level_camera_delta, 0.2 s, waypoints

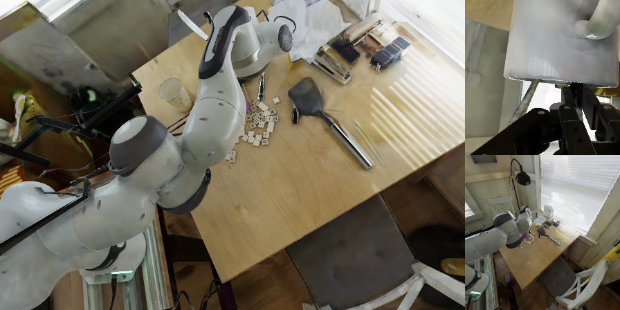R -302 751 709, -75 41 51, -51 11 -85, 15. Camera 868, -27 90 34, 96 29 0

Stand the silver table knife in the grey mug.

R505492500503498501485
